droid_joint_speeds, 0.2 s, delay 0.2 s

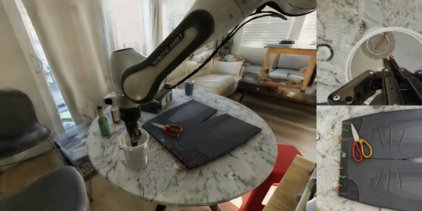R joints 10 29 21 -107 -11 133 -45, 552 314 114, -3 2 -100, -98 17 3, 7. Camera 112 516 515, 72 -53 -45, -61 -79 -3

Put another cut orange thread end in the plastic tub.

[-0.01, 0.00, 0.01, -0.01, 0.02, 0.02, -0.02, 0.73]
